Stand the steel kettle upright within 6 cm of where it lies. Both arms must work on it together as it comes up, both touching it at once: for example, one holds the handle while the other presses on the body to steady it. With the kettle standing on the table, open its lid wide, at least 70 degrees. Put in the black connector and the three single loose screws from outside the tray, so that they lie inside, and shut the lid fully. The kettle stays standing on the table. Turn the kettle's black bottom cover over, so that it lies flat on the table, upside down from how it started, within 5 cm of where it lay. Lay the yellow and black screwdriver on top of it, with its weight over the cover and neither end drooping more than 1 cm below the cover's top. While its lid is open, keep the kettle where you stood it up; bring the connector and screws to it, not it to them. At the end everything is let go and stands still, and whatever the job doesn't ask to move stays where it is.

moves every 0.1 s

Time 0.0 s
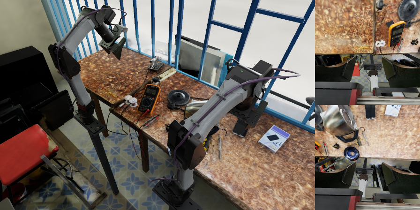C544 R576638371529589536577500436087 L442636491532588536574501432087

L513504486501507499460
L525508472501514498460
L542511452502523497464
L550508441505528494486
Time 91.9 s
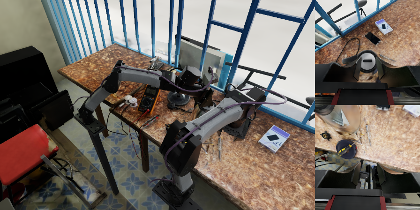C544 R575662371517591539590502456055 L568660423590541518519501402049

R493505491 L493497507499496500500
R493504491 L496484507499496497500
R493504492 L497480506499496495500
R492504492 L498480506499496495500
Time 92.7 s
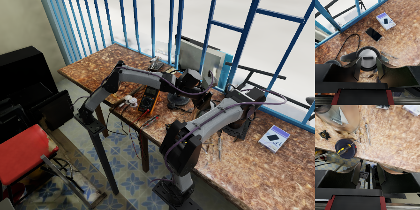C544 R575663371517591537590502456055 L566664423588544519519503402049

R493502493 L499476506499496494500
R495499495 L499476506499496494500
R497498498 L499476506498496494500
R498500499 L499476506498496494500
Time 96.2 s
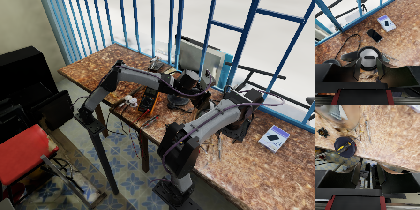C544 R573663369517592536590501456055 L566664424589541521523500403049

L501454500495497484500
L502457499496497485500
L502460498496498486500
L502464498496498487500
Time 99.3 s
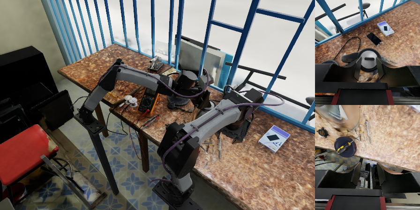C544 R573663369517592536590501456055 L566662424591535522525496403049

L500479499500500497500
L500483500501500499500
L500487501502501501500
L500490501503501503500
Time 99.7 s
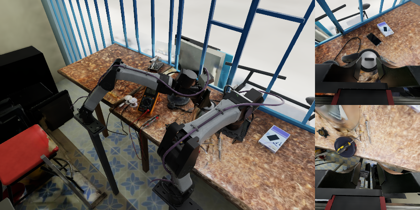C544 R573663369517592536590501456055 L566660424591535522525496403049

L499497501504501505500
L499502502505501506500
L499510502504502506500
L500515501504501506500
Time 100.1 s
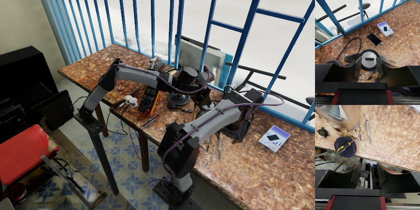C544 R573663369517592536590501456055 L565658424591536522525498403049

L500517501504501506500
L501516501503501505500
L503516500503501503500
L505517500502501501500
L505519499502502501500
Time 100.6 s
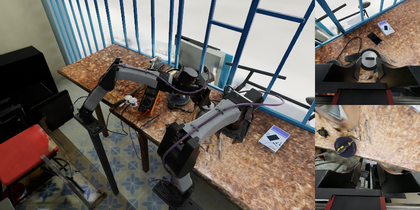C544 R573663369517592536590501456055 L565659425590537523525499403049

L505521499502502501500
L505519499502502501500
L506517499
L506517499
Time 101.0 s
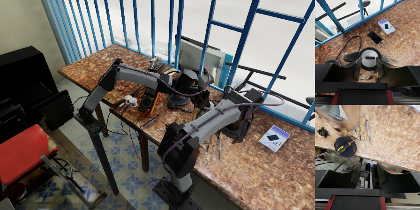C544 R573663369517592536590501456055 L565662425590537523525499403049

L506519499
L505518499
L505516499
L505514499
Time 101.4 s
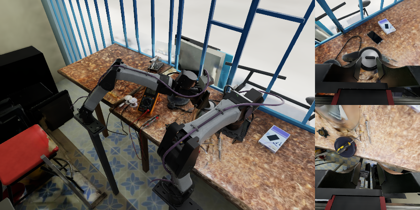C544 R573663369517592536590501456055 L565663425590537523525499403049

L505514499
L505514499
L505514499502501502500
L505514499502502502500
L505514499502501502500
L505515499502501502500
L505514499502501502500
L505514499502501502500
L505514499502501502500
L505514499502501502500
L505514499502502502500
L505512499
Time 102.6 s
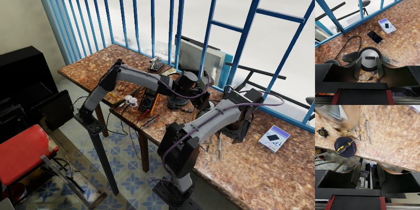C544 R573663369517592536590501456055 L566664425590537523524500403049

L503509499
L503509499
L503509499
L503509499
L503509499
L503509499
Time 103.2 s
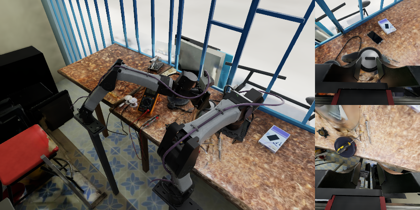C544 R573663369517592536590501456055 L566664425590536522524500403049

L502509499
L501509499
L499509499
L499509500
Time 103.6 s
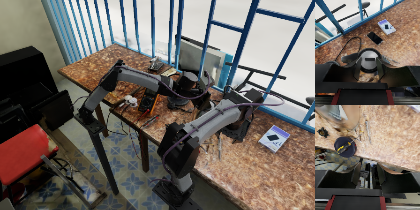C544 R573663369517592536590501456055 L567664425591535522524500403049

L499509500
L497477506498496495460
L494445512496492487460
L494446513496492487465
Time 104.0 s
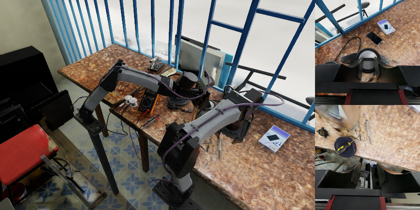C544 R573663369517592536590501456055 L567664424591535522524500403036

L494447512496492488465
L494449513492495488465
L494451515488496488490
L494449513481497486490
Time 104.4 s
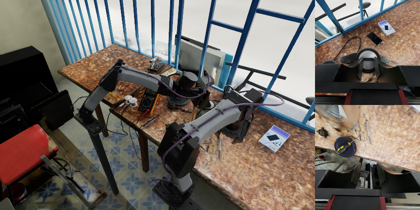C544 R573663369517592536590501456055 L567663425591535522525496403036

L493447513476498485490
L492445513471498484490
L492444514468498483490
L491444514465498482490
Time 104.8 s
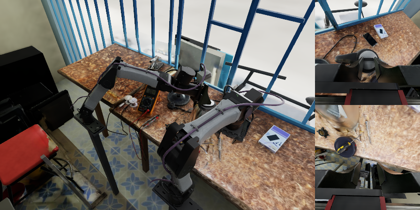C544 R573663369517592536590501456055 L566661427593535515525472407036

L491444515463499481490
L491444515461499481490
L491444515461500481490
L491445515461500481490
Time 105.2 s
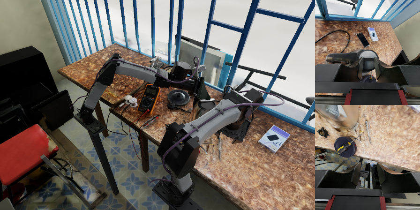C544 R573663369517592536590501456055 L566659430595530505523441423036

L491446515461500481490
L490448515461500481490
L490449515462500482490
L491457515463500483490
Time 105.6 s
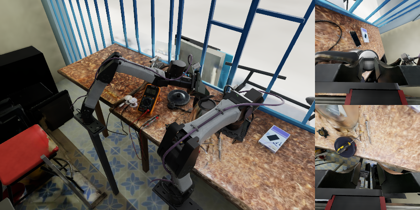C544 R573663369517592536590501456055 L565657434598522497517417447036

L493464514464500485490
L495470514467500487490
L496476513469500488490
L497477510474501488490
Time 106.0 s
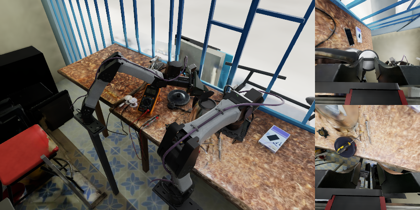C544 R573663369517592536590501456055 L564657437599515494513405472036

L497477508478501489490
L497477507484500491490
L496477505489500492490
L496477503492500493490
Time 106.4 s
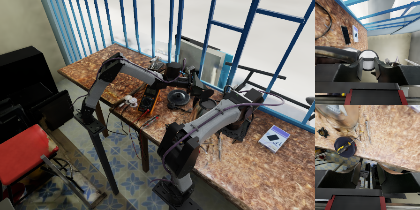C544 R573663369517592536590501456055 L565657438599511493510402483036

L496477503493501493490
L496477503494500493490
L496477503494500493490
L496477503494501493490
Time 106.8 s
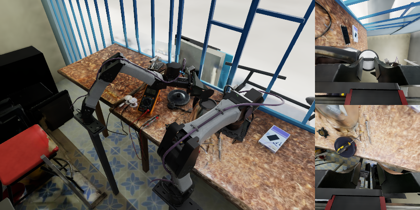C544 R573663369517592536590501456055 L565657438599511493510402484036

L496477503494501493490
L496477503495501493490
L496477503495500493490
L496477503495500493490
L496477504495500493490
L496477504495500493490
L496477503495500493490
L496477504495500493490
L496477504495500493490
L496477503495500493490
L496477503495500493490
L496477504495500493490
L496477503495500493490
L496477503495501493490
L496477503495500493490
L496477504495500493490
L496477504495500493490
L496477503495500493490
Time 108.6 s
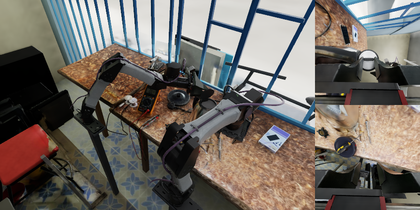C544 R573663369517592536590501456055 L565657438599511493510402484036

R500500500500500500514 L496477504497499494515
R500500500500500500514 L496477504498497494515
R500500500500500500509 L496477504498497494513
L496478504498497494500
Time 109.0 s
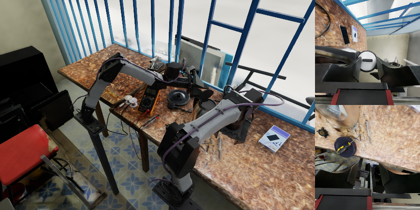C544 R573663369517592536590501456069 L565656438599510493509402484050

L486477505498497495500
L477475506498497495500
L462471507498498496500
L451456508500498494500
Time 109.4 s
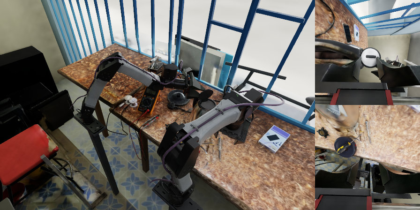C544 R573663369517592536590501456069 L559659438599513494512402485050

R488500511499498501500 L441455517508497500500
R475499522497496501500 L436455526516496505500
R459499536495494501500 L435464532524496512500
R452499540493495501500 L435480533528496519500
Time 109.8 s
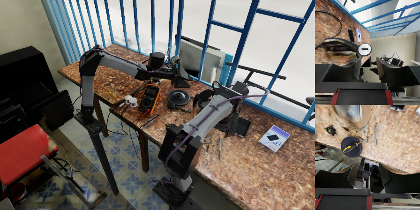C544 R562663379511592537594502467069 L542646446599517501516406471050

R450498542491497501500 L435499532530496526500
R453497543490499501500 L435512532531495531500
R454498543489500500500 L434510535532494532500
R453500542488500500500 L432501538533494530500
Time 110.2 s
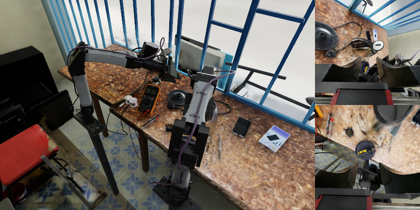C544 R543662396504594533598502480069 L526649454590541512541426447050

R453505541487499499500 L429494539534494529500
R455510541487497499500 L427492539535493529500
R463528536485494499500 L425494540535493529500
R470543533483492499500 L423495542534492530500
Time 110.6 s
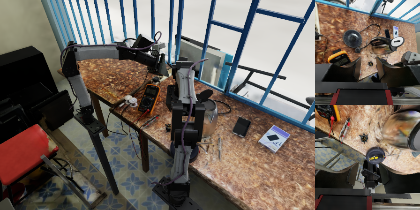C544 R525667413499597524600503491069 L510649464576557531558460429050

R481555525484491499500 L416505549527491529500
R487559522486491499500 L412512554520489527500
R494554515491493499500 L411524555509487523500
R498550511495494499500 L412539550499487521500
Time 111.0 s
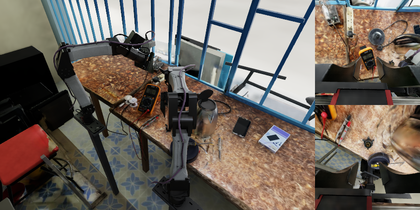C544 R520684419498599511600502498069 L488654482557566549573488432050

R500548505497496499500 L418549544491487518500
R501549502497497499500 L424550538487489515500
R501537502498498499500 L430549532484491512500
R501525502498498499500 L434550530483492511500
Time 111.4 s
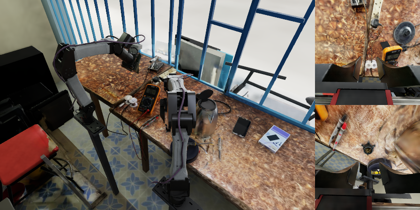C544 R520694419498599511600502499069 L464669500536578550585494448050

R501515502498498499500 L444555525483493510500
R501511499497498499500 L452556519483494509500
R502511496496498499500 L468550510486497507500
R502511495495498499500 L480544508490498504500
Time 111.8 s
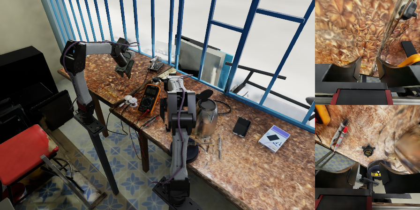C544 R520695421498599513600502499069 L450687509523589539590496457050

R502512495495498499500 L488539506494498502500
R502511494494498499500 L492537507495497501500
R502511494494498499500 L494524505497497500500
R502511494494498499500 L495511502
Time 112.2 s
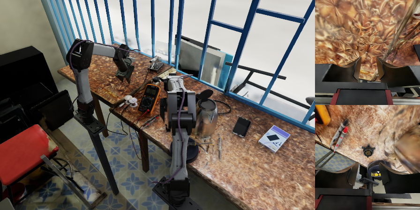C544 R520695421498599513600502500069 L448698512519592534591497458050

R502511495495498499500 L495501498
R502511495495498499500 L495498497
R501510495496499499500 L494499495
R501508496496499499500 L494499494
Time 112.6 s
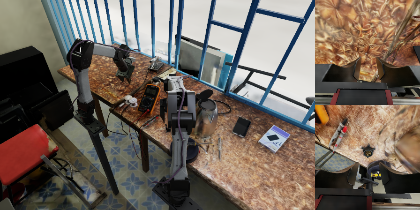C544 R520696421498599512600502500069 L449698513520591535591497458050

R501507496496499499500 L494499494
R501507496496499499500 L494499494
R501507496496499499500 L494499494
R501507496496499499500 L494499494
R501507496497499499500 L494499494
R502505496497499499500 L494499494
R502502497 L494499494
